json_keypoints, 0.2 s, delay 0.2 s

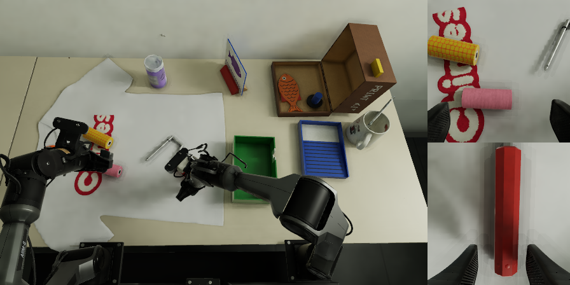R 228 32 32, 14 16 -98, 75 -67 0, 43. L 263 296 188, 46 -10 -88, -22 -97 0, 88. Camera 2 -1 874, 39 -3 -92, -2 -100 3
{"right": {"points": [210.4, 13.5, 149.1, 204.1, 53.3, 31.7, 251.3, 11.1, 31.9]}, "left": {"points": [208.2, 308.1, 294.3, 250.9, 243.0, 188.2, 275.1, 348.2, 188.4]}}

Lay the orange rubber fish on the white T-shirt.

{"right": {"points": [212.2, 12.6, 137.4, 205.4, 51.5, 19.7, 252.4, 8.7, 20.0]}, "left": {"points": [208.3, 307.9, 294.4, 250.9, 242.9, 188.3, 275.2, 348.1, 188.5]}}
